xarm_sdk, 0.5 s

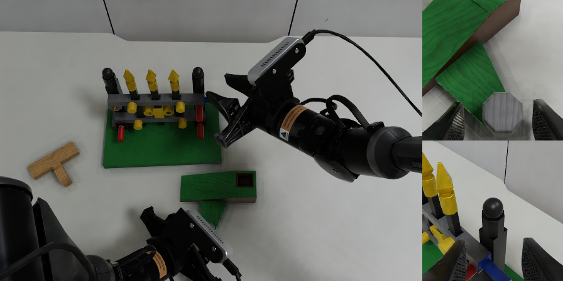R 382 -31 173, 64 70 -32, 74 -67 3, 37. L 189 -1 24, 53 -53 -66, -71 -70 -1, 45. Camera 11 -14 700, 47 0 -89, 1 -100 0
right.set_servo_cartesian([382.3, -30.6, 173.1, 174.0, -71.4, 53.5])
right.set_gripper_position(312)
left.set_servo_cartesian([189.0, -0.8, 24.3, -179.4, -48.7, -45.7])
left.set_gripper_position(382)

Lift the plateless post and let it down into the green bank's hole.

right.set_servo_cartesian([382.3, -30.6, 173.3, 174.0, -71.4, 53.5])
right.set_gripper_position(316)
left.set_servo_cartesian([191.5, -6.8, 27.2, -180.0, -49.8, -45.2])
left.set_gripper_position(373)
